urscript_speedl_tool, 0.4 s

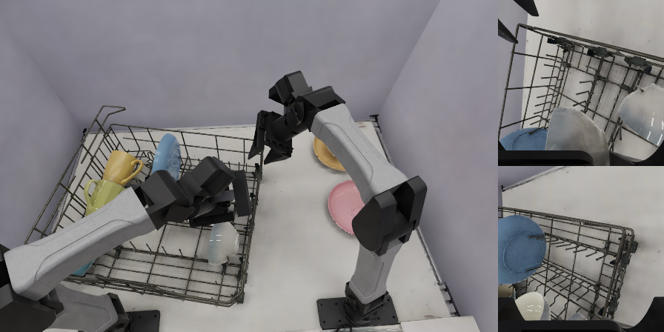R 24 615 451, -54 82 22, 84 54 5, 48. L -122 630 342, 18 82 54, 17 52 -84, 61. Camera 844, 0 82 57, 100 0 0

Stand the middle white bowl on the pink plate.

speedl(in_tool([-0.061, -0.059, -0.007, 0.14, -0.20, -0.08]), a=5) # right
rq_move(91) # right
speedl(in_tool([0.045, -0.014, -0.013, 0.22, -0.07, 0.49]), a=5) # left
rq_move(183) # left
